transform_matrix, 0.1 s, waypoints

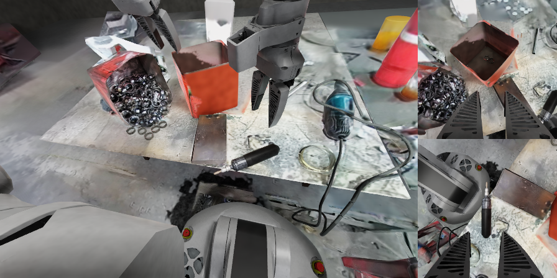R 389 8 217, 0 0 -100, 81 59 0, 65. L 503 289 346, 43 -7 -90, -29 -95 -6, 52. Base. Head 15 50. Camera 33 39 519, 62 23 -75, 23 -97 -10
right matrix: -0.591 0.807 0.004 0.389 0.807 0.591 -0.002 0.008 -0.004 0.002 -1.000 0.217; gripper: 0.065
left matrix: 0.854 -0.292 0.431 0.503 -0.291 -0.954 -0.071 0.289 0.432 -0.065 -0.900 0.346; gripper: 0.052
base: 0.000 0.000 0.000
head: 0.264 0.869

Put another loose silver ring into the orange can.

right matrix: -0.592 0.806 -0.006 0.389 0.806 0.592 0.001 0.008 0.004 -0.005 -1.000 0.218; gripper: 0.068
left matrix: 0.854 -0.292 0.431 0.505 -0.290 -0.954 -0.071 0.292 0.432 -0.064 -0.900 0.344; gripper: 0.054
base: 0.000 0.000 -0.001
